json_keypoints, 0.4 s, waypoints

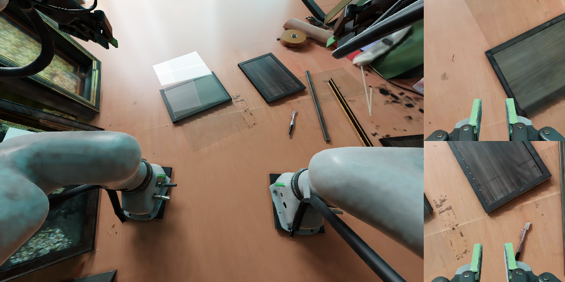R 382 -317 361, 44 11 -89, 1 -99 -12, 28. L 377 379 357, 46 -6 -88, 6 -99 10, 30. Camera -61 6 600, 41 6 -91, 7 -100 -3
{"right": {"points": [328.4, -330.7, 467.5, 381.5, -293.7, 363.7, 381.9, -341.1, 358.0]}, "left": {"points": [321.3, 385.7, 462.8, 378.3, 354.2, 359.0, 375.2, 403.4, 354.2]}}

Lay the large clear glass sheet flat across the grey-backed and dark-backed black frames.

{"right": {"points": [446.1, -243.5, 383.0, 485.9, -179.5, 286.7, 487.1, -223.9, 269.4]}, "left": {"points": [417.0, 427.8, 378.6, 471.2, 372.2, 284.0, 465.7, 416.7, 266.9]}}
